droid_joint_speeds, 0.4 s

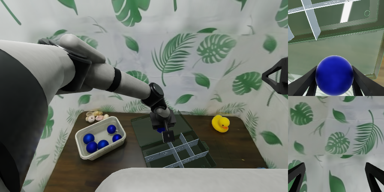R joints 50 71 126 -141 10 -68 -73, 319 -259 516, 79 -2 -61, 2 100 0, 89. L joints -71 11 -102 -78 -27 -9 -47, 431 -19 133, 7 -1 -100, -16 99 -2, 46. Torso joints 720. Base. Camera 62 60 708, 71 0 -71, 1 -100 0

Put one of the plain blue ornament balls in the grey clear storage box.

[0.00, 0.00, 0.00, 0.00, 0.00, 0.00, 0.00, 0.01, 0.11, -0.29, 0.11, 0.14, 0.08, 0.20, -0.21, 0.54, 0.000, 0.000, 0.000, -0.001]
